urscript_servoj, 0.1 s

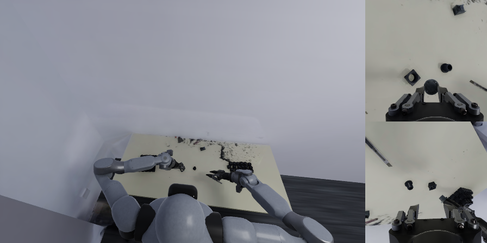R joints 27 1 -86 115 -98 21 25, 381 -193 175, 30 73 -61, -68 61 40, 49. L joints -9 -43 62 -112 -145 15 -50, 433 11 105, 24 -44 -87, -1 -89 45, 25. Camera -71 4 1266, 65 4 -76, 9 -99 3
servoj([0.4788, 0.0214, -1.4967, 2.0078, -1.7089, 0.3651, 0.4436]) # right
rq_move(115) # right
servoj([-0.1621, -0.7447, 1.0783, -1.9467, -2.5261, 0.2644, -0.8662]) # left
rq_move(184) # left

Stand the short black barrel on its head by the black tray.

servoj([0.4839, 0.0753, -1.4916, 1.9577, -1.7922, 0.3019, 0.5539]) # right
rq_move(114) # right
servoj([-0.0931, -0.6241, 1.0583, -1.9935, -2.4732, 0.2632, -0.6556]) # left
rq_move(202) # left
